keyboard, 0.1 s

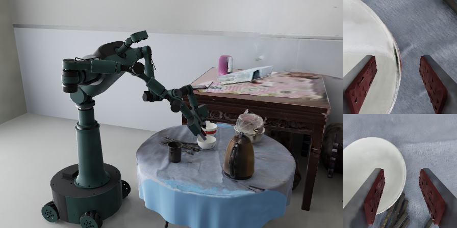R 194 776 1739, 57 82 7, -9 15 -98, 31. L 198 812 1938, 31 94 -13, -75 16 -64, 38. Camera 880, 0 34 94, 100 0 0

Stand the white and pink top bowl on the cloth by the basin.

R> x1 L> d1 f1 w2
